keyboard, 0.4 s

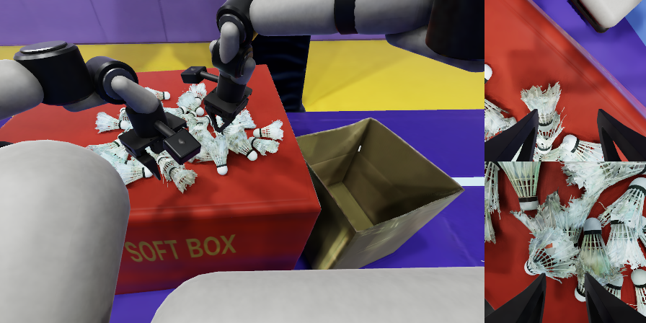R -47 349 459, -23 96 13, 45 -1 89, 34. L -146 350 321, 10 99 -9, -67 0 -74, 51. Base. Camera 890, 0 72 69, 100 0 0

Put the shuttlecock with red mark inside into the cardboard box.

B 8 -2 -0.1
